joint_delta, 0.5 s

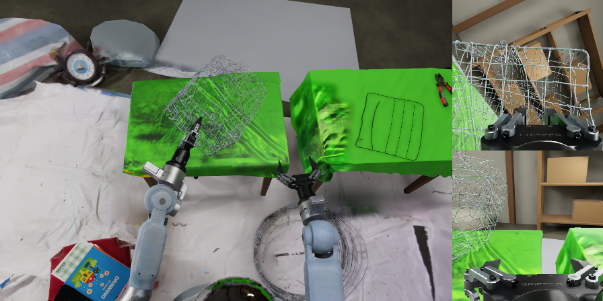R joints -73 82 33 114 8 -24 -7, 546 -215 131, 96 14 -25, 14 -99 -1, 103. L joints 54 -79 -21 -103 -81 15 -11, 639 107 222, 93 -35 -1, -14 -40 91, 26. Camera 64 11 1231, 42 1 -91, 0 -100 0

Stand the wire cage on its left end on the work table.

L501449489543338422519474
